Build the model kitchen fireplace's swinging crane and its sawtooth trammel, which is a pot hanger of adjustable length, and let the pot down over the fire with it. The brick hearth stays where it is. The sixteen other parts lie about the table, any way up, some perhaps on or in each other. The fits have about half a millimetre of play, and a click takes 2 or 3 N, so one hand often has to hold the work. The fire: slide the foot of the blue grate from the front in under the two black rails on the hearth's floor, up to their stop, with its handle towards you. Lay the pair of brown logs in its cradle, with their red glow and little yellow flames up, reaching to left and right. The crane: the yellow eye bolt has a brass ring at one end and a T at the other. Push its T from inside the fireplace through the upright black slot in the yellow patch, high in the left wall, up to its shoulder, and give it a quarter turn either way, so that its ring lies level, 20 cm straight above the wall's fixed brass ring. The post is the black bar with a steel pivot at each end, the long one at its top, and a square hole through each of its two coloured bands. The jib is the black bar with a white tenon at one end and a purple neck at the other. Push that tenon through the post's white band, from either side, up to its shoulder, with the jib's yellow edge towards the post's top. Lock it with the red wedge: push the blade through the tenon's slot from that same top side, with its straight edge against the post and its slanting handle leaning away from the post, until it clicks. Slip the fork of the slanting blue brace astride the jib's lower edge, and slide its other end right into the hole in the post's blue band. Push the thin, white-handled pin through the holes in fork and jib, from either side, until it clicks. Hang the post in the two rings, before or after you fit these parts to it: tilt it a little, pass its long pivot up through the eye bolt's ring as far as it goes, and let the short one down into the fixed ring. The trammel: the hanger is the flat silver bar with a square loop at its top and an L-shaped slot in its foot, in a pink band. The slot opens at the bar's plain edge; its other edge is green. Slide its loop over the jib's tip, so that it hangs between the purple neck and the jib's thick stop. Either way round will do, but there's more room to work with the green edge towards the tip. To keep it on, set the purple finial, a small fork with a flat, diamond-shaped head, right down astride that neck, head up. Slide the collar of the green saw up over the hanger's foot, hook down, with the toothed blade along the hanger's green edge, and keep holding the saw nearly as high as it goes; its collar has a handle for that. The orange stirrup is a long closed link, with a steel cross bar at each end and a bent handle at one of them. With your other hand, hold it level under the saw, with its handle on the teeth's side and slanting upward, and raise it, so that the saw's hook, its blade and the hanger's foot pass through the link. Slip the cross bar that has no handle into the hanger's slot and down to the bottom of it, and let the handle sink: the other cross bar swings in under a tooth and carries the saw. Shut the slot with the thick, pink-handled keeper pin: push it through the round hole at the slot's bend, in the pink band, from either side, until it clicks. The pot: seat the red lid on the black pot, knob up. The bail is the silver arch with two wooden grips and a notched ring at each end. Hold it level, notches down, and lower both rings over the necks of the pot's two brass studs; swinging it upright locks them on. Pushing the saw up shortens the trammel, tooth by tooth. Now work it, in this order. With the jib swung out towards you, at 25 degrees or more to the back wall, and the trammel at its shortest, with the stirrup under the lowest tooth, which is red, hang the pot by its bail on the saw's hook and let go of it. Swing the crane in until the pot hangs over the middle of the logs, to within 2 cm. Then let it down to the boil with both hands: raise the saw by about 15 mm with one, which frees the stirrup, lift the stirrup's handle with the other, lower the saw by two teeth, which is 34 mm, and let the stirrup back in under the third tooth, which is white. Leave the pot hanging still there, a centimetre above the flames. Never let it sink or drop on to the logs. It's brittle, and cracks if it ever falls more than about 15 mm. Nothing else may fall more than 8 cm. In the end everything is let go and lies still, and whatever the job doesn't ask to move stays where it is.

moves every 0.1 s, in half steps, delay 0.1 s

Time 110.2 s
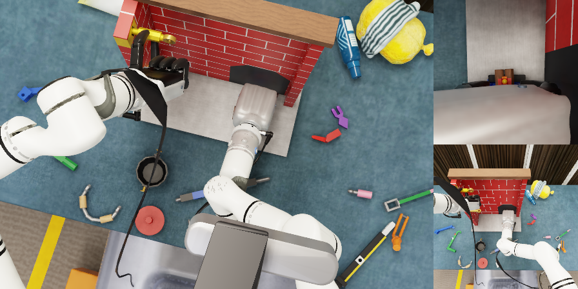C580 R516822327475597507525499597044e541739250 L473732338479517596531594490018e411692270

L485500505
L490500502
L491500504
L489502504
L489502504
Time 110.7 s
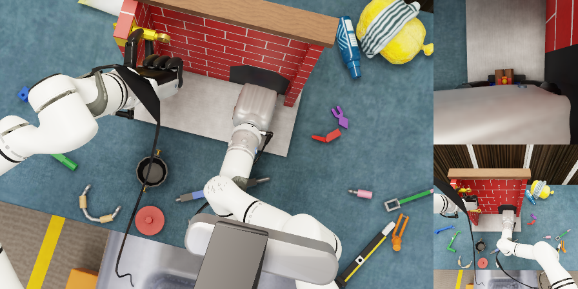C580 R516822327475597507525499597044e541739250 L471732339479518596532594490018e409692269

L489502504
L489502504
L489502504
L489502504
L491502504
L489502504
L489502504
L489502504518498496490
L489502504533498493490
L489502504540498494490
